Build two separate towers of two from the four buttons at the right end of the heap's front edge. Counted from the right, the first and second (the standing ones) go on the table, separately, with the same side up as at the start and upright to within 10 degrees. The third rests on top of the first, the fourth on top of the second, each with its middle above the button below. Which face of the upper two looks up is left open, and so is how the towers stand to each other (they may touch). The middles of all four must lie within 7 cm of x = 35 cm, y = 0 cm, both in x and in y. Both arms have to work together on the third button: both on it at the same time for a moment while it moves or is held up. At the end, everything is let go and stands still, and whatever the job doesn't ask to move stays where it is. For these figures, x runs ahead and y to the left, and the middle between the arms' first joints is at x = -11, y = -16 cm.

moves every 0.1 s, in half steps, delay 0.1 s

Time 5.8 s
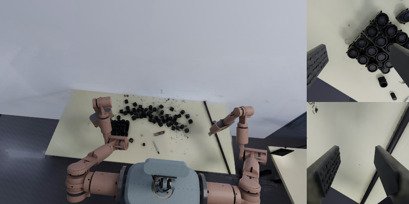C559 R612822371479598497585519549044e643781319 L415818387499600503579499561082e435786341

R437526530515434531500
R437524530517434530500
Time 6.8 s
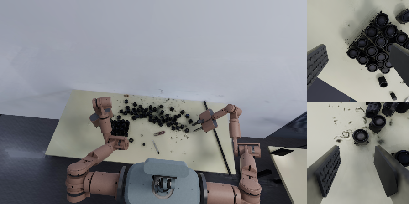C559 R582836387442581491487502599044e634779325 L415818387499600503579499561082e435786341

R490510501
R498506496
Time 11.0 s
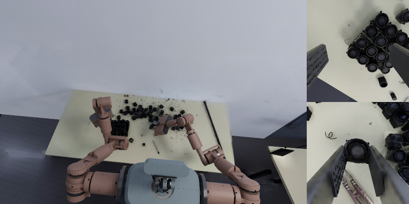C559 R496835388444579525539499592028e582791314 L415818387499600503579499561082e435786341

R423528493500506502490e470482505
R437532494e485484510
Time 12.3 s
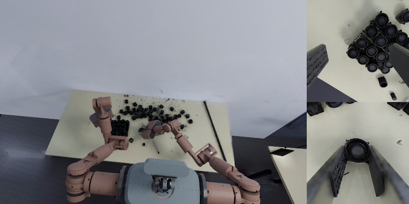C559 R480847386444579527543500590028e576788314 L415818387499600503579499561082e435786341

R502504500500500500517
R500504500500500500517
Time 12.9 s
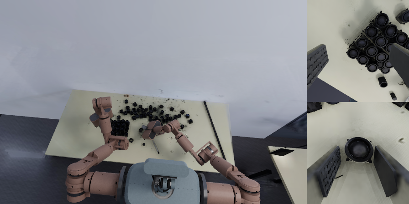C559 R480848386444578527543499590043e578787316 L415818387499600503579499561082e435786341

hold
hold
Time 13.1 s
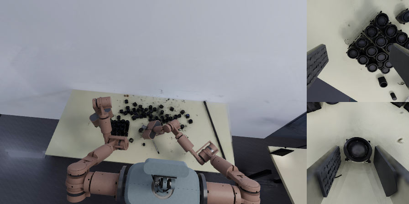C559 R480848387444579527543499590043e579788316 L415818387499600503579499561082e435786341

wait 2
R518478494
R535454487
R559450488
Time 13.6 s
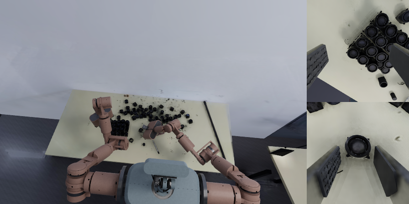C559 R484843385444578527543500590043e582789316 L415818387499600503579499561082e435786341

R577456490
R602476500500502498500e593514509
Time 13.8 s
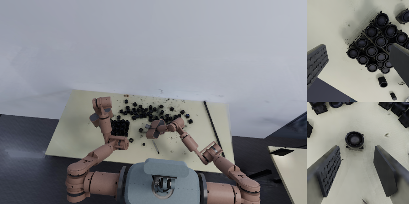C559 R491838384444578527543499590043e589791317 L415818387499600503579499561082e435786341

R620488512500504498500e603512506
R626492516502504498500
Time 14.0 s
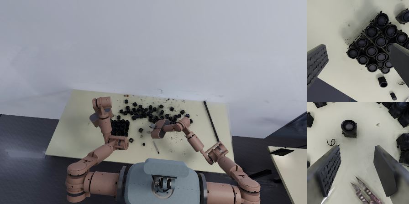C559 R503837384445579527544500590043e599792317 L415818387499600503579499561082e435786341

R626494516500504500500
R626494514500506500500
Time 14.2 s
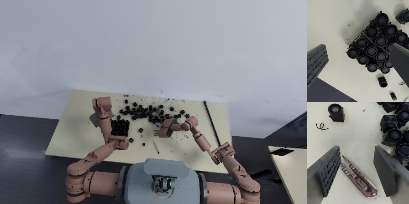C559 R516835386445579528545499589043e609793317 L415818387499600503579499561082e435786341

R630496513500506498500
R628494514
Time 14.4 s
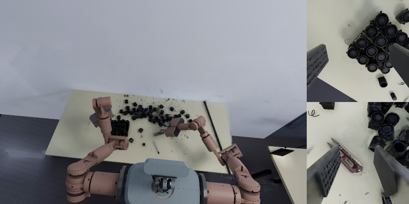C559 R529834387446579529546499589043e619793315 L415818387499600503579499561082e435786341

R626494514500506500500
R628498514500506500500
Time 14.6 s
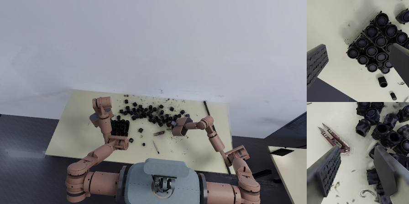C559 R541833389446578530548499588043e628793313 L415818387499600503579499561082e435786341

R624500512500504498500
R604512512
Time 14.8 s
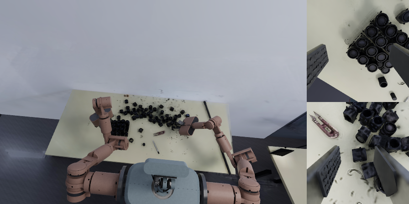C559 R554833390446579531548499587043e636792311 L415818387499600503579499561082e435786341

R585524508498504500500
R565536506e525508471
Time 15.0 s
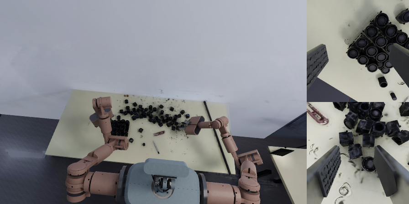C559 R561834391447579531549498587043e641791309 L415818387499600503579499561082e435786341

R553544503e515512472
R528526501
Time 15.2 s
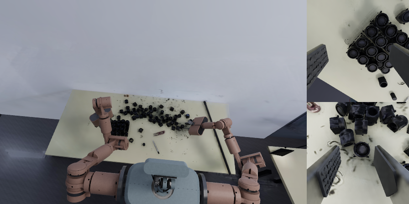C559 R568839391447579531549499587043e643792306 L415818387499600503579499561082e435786341

R508508499
hold
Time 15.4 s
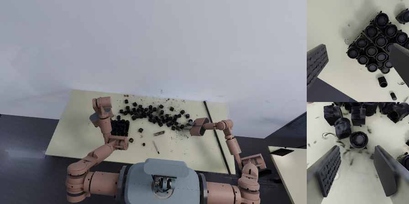C559 R569841391447579530550500587043e644792305 L415818387499600503579499561082e435786341

hold
R489514507
R479526516
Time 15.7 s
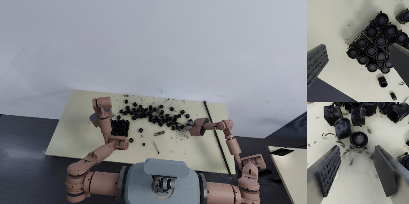C559 R569841392447579531550500587043e643793305 L415818387499600503579499561082e435786341

R479526516
R481520512
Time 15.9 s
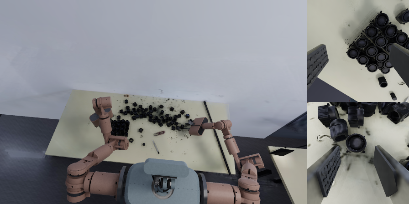C559 R567845394447579531550500587043e641793306 L415818387499600503579499561082e435786341

R485518508
R486516505
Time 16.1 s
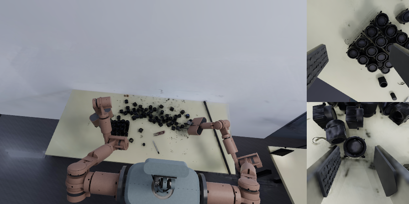C559 R566846395447579531550500587043e639794306 L415818387499600503579499561082e435786341

R492510503500502500475
R496504500500502500475
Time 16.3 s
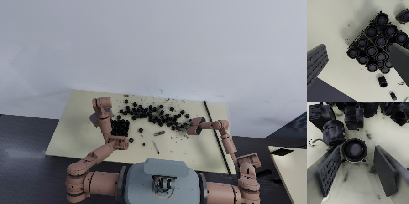C559 R565847395447579531550500586036e638794307 L415818387499600503579499561082e435786341

R498502502500500500490
R500502500500500500491
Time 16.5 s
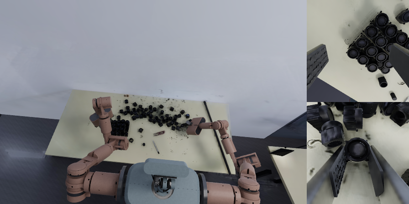C559 R565847396447579532551500586027e638794307 L415818387499600503579499561082e435786341

R498500500500500500491
R500500500500500500491
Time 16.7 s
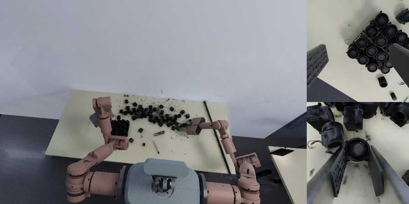C559 R564847396447579532551499586027e638794307 L415818387499600503579499561082e435786341

hold
R502474498
R504446496
R489432493
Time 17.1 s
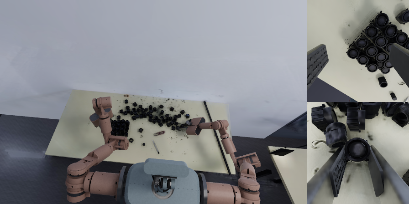C559 R564845395447579531551500586027e638794307 L415818387499600503579499561082e435786341

R473430493
R433456489
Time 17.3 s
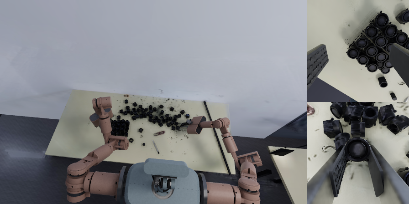C559 R562836394447579531551500586027e638792310 L415818387499600503579499561082e435786341

R400480486
R384492481
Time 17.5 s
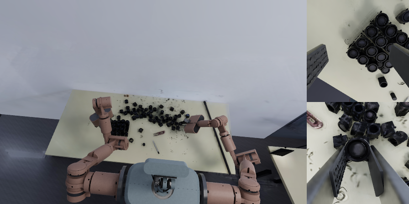C559 R553834392448579532552500586027e633792312 L415818387499600503579499561082e435786341

R381496479
R379496480
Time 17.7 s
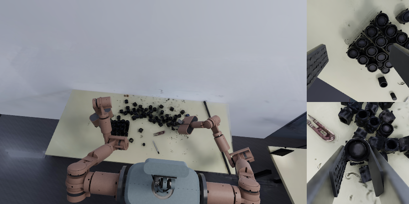C559 R541834390448579532552500586027e625793314 L415818387499600503579499561082e435786341

R378496482
R380496482
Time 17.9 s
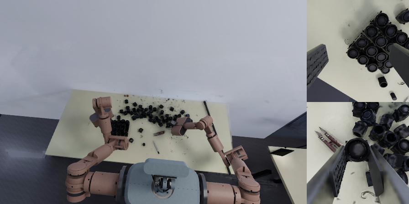C559 R528834389448579532551500586027e617794315 L415818387499600503579499561082e435786341

R377494480
R386504481e405500497
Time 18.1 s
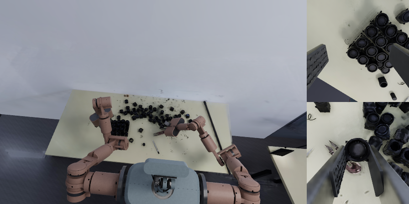C559 R516834387448579532551500586027e607794316 L415818387499600503579499561082e435786341

R392512482e411500493
R412522484
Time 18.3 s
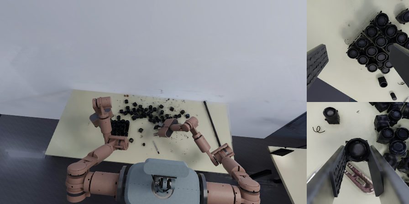C559 R508834386448579532551499586027e601794316 L415818387499600503579499561082e435786341

R430526485
R445532487
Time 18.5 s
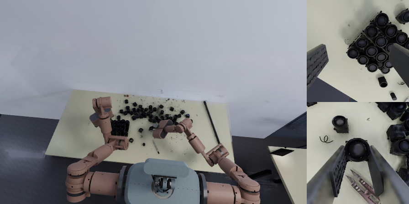C559 R498838384447579532551499586027e593794314 L415818387499600503579499561082e435786341

R453538491
R471520493
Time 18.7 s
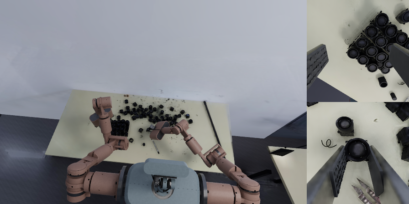C559 R495841384447579532551499586027e590794313 L415818387499600503579499561082e435786341

R490504497e499494506
Re505494508
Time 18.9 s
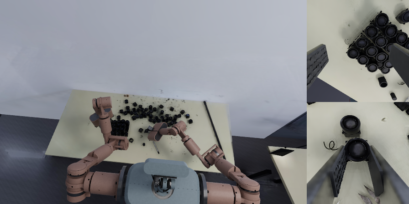C559 R492843383447579532551500586027e588794313 L415818387499600503579499561082e435786341

hold
hold
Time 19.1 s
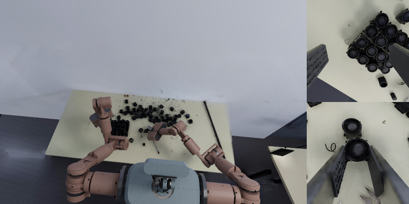C559 R491842383447579531551500586027e589794313 L415818387499600503579499561082e435786341

hold
R500512500
R500522500
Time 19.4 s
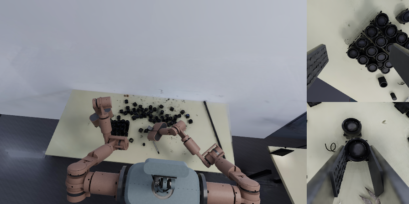C559 R491842383447578532551500586027e589794313 L415818387499600503579499561082e435786341

R500520500
R500518498
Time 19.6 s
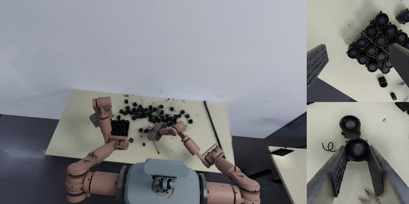C559 R491845383447578532551500586027e589794313 L415818387499600503579499561082e435786341

R500512498e509496507
R500510500e511494511
